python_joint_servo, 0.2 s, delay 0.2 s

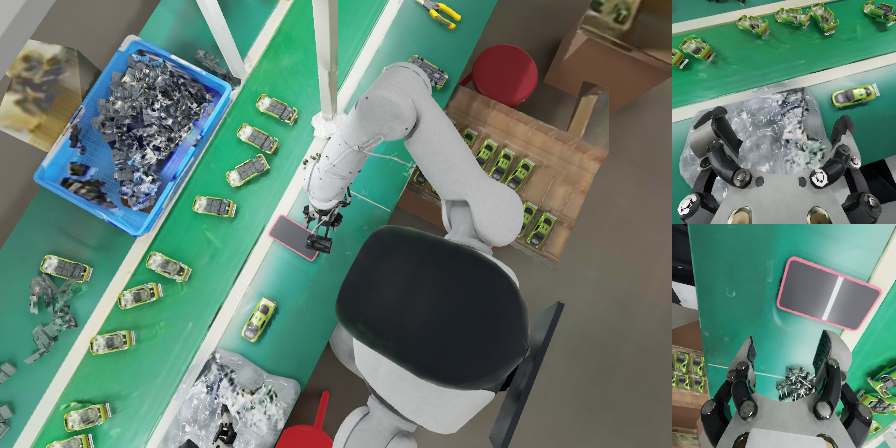R joints -141 74 107 -112 -16 -17 3, 314 -122 89, -7 32 -95, 97 24 1, 79. L joints 115 -64 -139 -117 31 -38 -57, 329 467 209, 77 -24 -59, -27 -96 3, 120. Camera 196 13 1253, 7 -14 -99, -89 -46 0
right.servo_j([-2.454, 1.299, 1.871, -1.949, -0.281, -0.293, 0.046])
right.gripper.move(0.079)
left.servo_j([2.011, -1.120, -2.419, -2.043, 0.536, -0.669, -1.002])
left.gripper.move(0.120)

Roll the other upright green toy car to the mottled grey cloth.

right.servo_j([-2.296, 1.100, 1.613, -2.045, -0.604, -0.338, 0.008])
right.gripper.move(0.082)
